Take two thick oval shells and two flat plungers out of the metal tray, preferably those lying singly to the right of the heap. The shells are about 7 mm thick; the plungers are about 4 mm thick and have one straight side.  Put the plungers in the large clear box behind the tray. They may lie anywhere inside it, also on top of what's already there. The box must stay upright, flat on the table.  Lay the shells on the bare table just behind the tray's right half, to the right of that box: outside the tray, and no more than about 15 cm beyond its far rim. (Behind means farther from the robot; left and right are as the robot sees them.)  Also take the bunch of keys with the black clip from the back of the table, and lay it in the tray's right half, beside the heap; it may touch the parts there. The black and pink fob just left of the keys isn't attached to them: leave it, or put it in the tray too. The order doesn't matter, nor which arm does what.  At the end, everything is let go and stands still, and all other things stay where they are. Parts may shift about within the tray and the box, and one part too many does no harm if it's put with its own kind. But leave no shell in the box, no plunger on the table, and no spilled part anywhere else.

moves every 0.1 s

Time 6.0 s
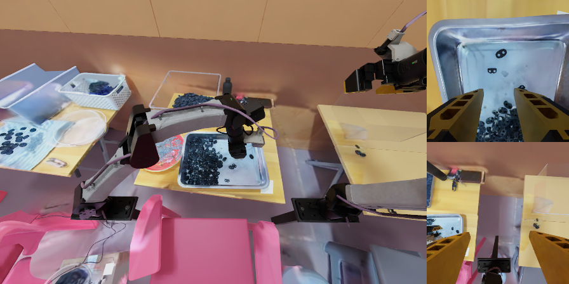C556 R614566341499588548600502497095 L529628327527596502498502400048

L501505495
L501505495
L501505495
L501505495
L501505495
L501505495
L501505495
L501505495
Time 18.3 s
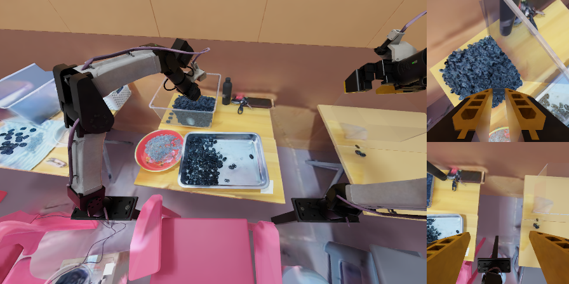C556 R614566341499588548600502497095 L480606387533588535573499432019

L501514527505502497500
L504521529505502497500
L503519524504502498500
L503518523504501498500
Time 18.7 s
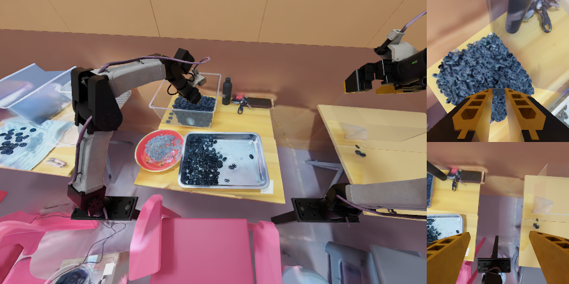C556 R614566341499588548600502497095 L480617393533588534573499431019

L504510522505501497500
L505507523506501497500
L504506522505501497500
L504502519505501497500
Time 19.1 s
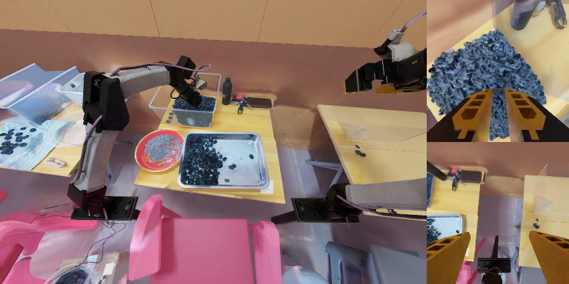C556 R614566341499588548600502497095 L481624397533588535573499431019

L504497517505501497500
L504494516505501497500
L504493515505501497500
L503494514505501498500
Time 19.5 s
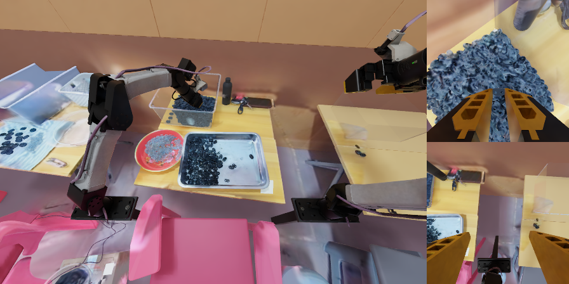C556 R614566341499588548600502497095 L481627400534587535573499431019

L502496513504501498500
L502496513504501498500
L502495513504501498500
L501492511504501498516
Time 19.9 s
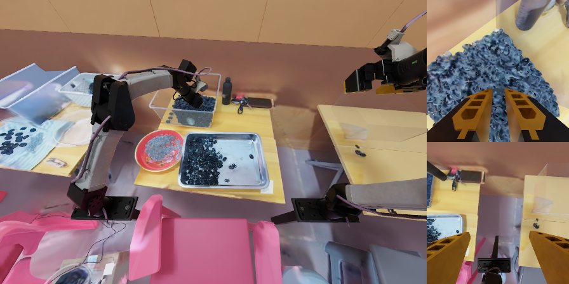C556 R614566341499588548600502497095 L482629401535587536572500431021

L501492509504501498516
L501491507503501499511
L500492507503501499500
L500492506503501499500
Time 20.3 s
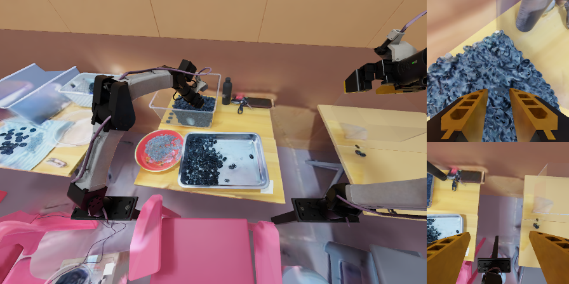C556 R614566341499588548600502497095 L482629402535586536572500431034

L500491506503501499500
L500492506
L500492506
L500492506
L500492506
L500492506
L500492506
L501492505
L501493504
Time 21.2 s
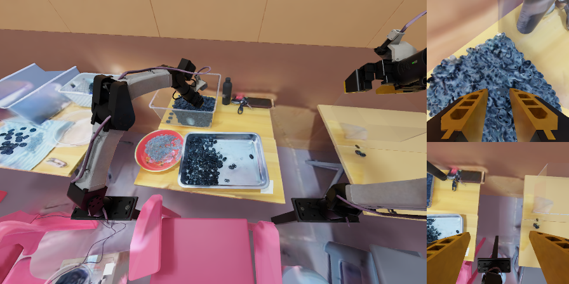C556 R614566341499588548600502497095 L481628403535586537572501430034

L502496502
L502496501
L502496501
L502496501
L501496501
L502496501
L502496501
L502496501
L502496501
L502496501
L502496501
L502496501
L501496501
L501497501
L501498501
L501498501
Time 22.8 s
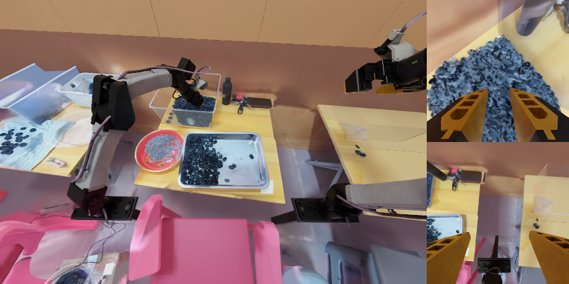C556 R614566341499588548600502497095 L482627403536585538572501430034

hold
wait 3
L499488492
L499476485
L498457473
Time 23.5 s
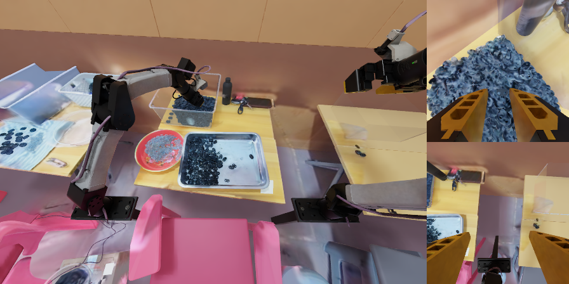C556 R614566341499588548600502497095 L481627402535586537572501430034

L497437464
L499419457
L501433467502499499500
L500441462
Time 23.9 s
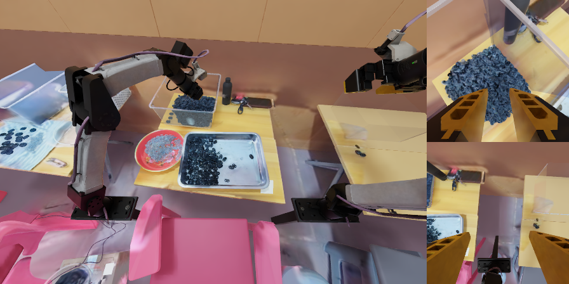C556 R614566341499588548600502497095 L482607394538584539570501429034

L500455454498497502500
L503453444497497502500
L507452442498497503500
L510456446497498503500
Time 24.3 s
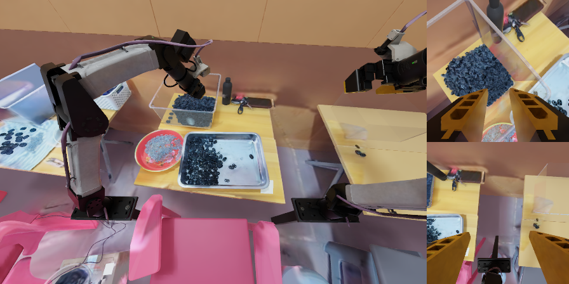C556 R614566341499588548600502497095 L487596380538585537569500428034

L507468451496497505500
L500480466496496505500
L500486465495495506506
L504486462496496506506
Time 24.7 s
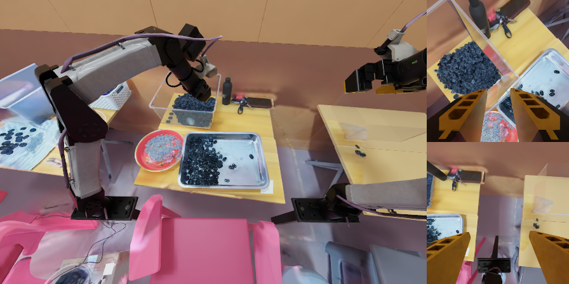C556 R614566341499588548600502497095 L491591369535588533569500428038

L510486457496496507500
L508490464496497506500
L509497465495497506500
L509508466494496508500
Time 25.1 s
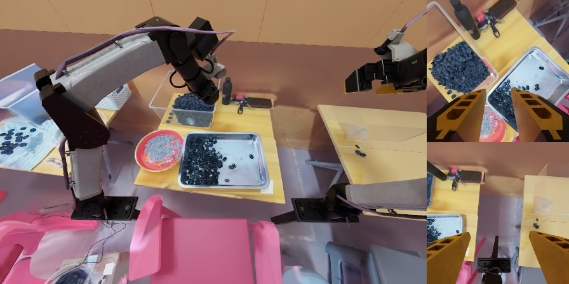C556 R614566341499588548600502497095 L498586357534589530568499426040

L511515464493495510500
L507514470494496509500
L509514468495497508500
L508514468495496508500
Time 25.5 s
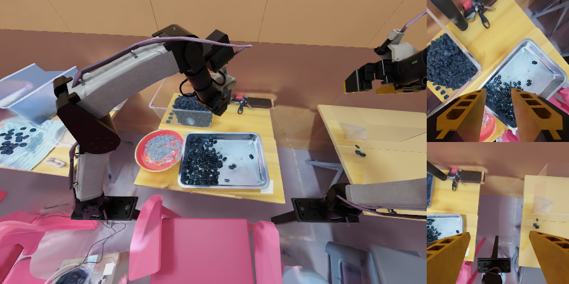C556 R614566341499588548600502497095 L504589347529592525567499426040

L512515467495496509500
L508514474496496508500
L507519471496497509505
L505523471495496509505
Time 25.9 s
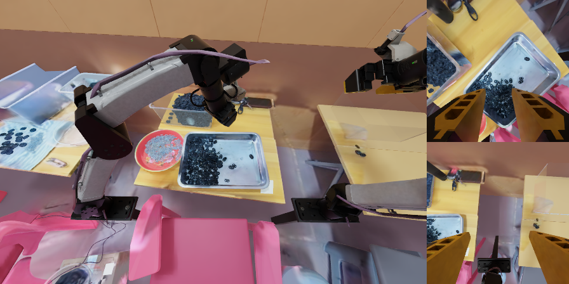C556 R614566341499588548600502497095 L510593338526594521567498426043

L509525469496496509500
L505522477497496508500
L506524476497497508500
L505526477497497508500
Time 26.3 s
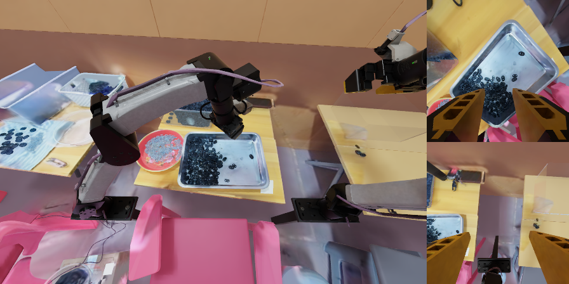C556 R614566341499588548600502497095 L515600330521596517567498426044

L508531475496497509500
L504527482497497508500
L504530481497498508500
L502531481496498508500
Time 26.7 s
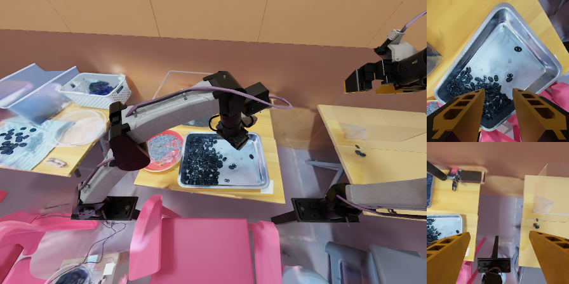C556 R614566341499588548600502497095 L519609324516598513567499426044

L504537480496498508500
L502535483496498508500
L501536483497498507500
L500531486498498505500
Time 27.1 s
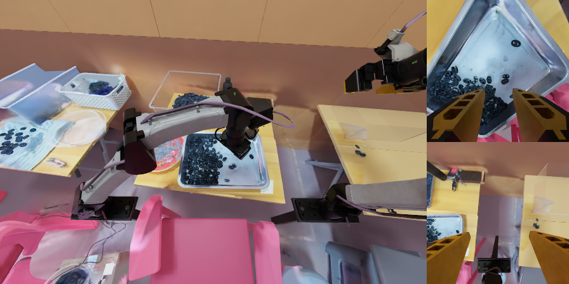C556 R614566341499588548600502497095 L522619319511599510567500426044

L500529488499498504500
L501523490499498503500
L501517491
L499517492500498503500
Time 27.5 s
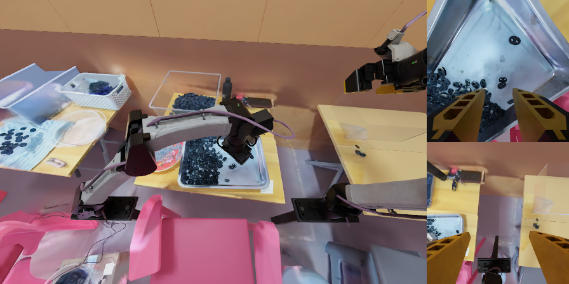C556 R614566341499588548600502497095 L523625317511599509568499426044

L496518491500498504500
L495518492500498504500
L495517492500499504500
L496514493500499504500
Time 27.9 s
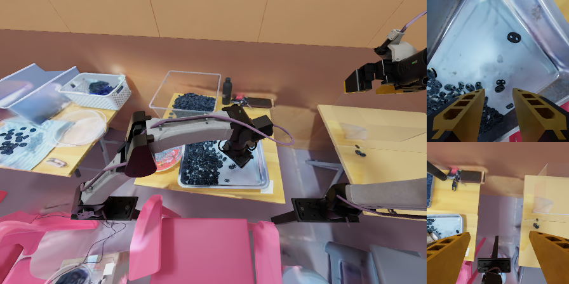C556 R614566341499588548600502497095 L524629316511599509568499427044

L496513493500499504500
L495513493500499504500
L493512494500498504500
L492510494500498505500
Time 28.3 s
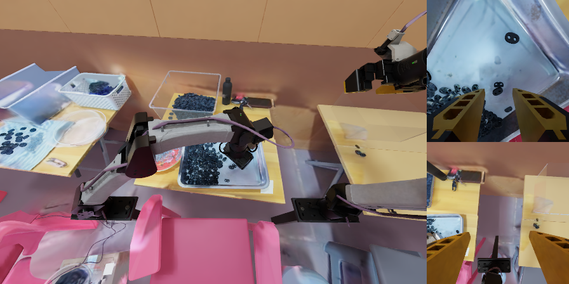C556 R614566341499588548600502497095 L525631316512599509568499427044

L492507495500498505500
L492505495500499504500
L492505495500499504500
L492505495500499504500
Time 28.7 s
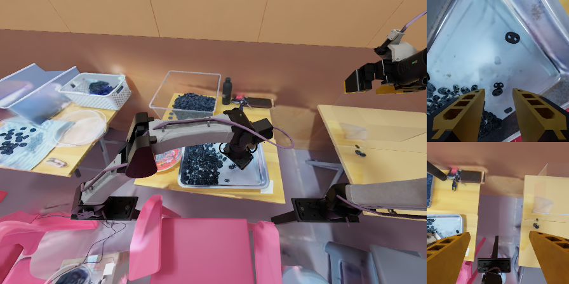C556 R614566341499588548600502497095 L525631316512599509568499427044

L491505495500499504500
L491505495500499505500
L491504495500499505500
L491503495500499505500
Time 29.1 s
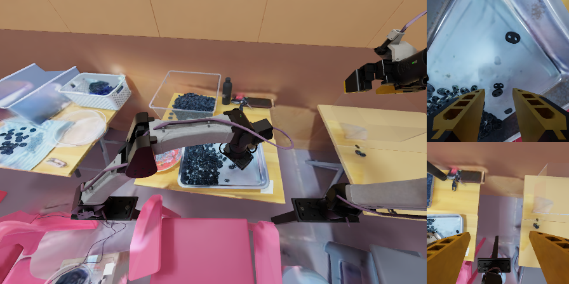C556 R614566341499588548600502497095 L525631315512599509568499427044

L492503495500499504500
L492503495500499504500
L492503495500499504500
L491503495500499505500
L491503495500499505500
L491503495500499505500
L492503495500499504500
L492502495500499504500
L493502496500499504500
L492502497500499504500
L493502497500499504500
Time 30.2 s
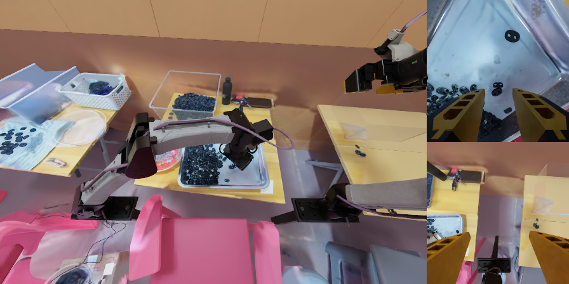C556 R614566341499588548600502497095 L525631315511599509568499427044

L493502497500499503500
L493502498500499503500
L493503497500499503500
L493503497500499504500
L493506498500499504500
L493509498500499504500
L494509498500500503500
L493512498500500503500
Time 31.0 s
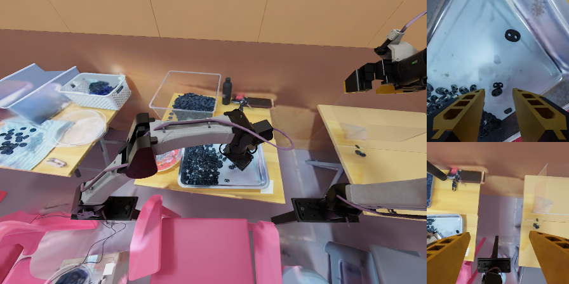C556 R614566341499588548600502497095 L525632315511599509568499427044

L493514499500500504500
L494512499500500503500
L495510499
L495513499
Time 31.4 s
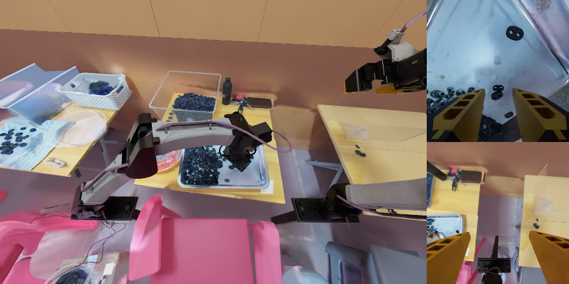C556 R614566341499588548600502497095 L525635315510599509568499427044

L493512499500500503500
L494512499
L494513499
L494512499500500503500
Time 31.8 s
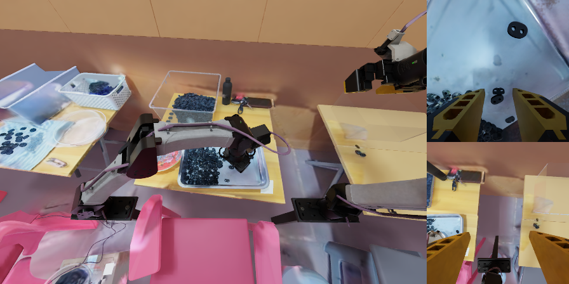C556 R614566341499588548600502497095 L525637315511599509568499427044

L494512499
L493513499500500503500
L492515498500500504500
L492514498500500504500
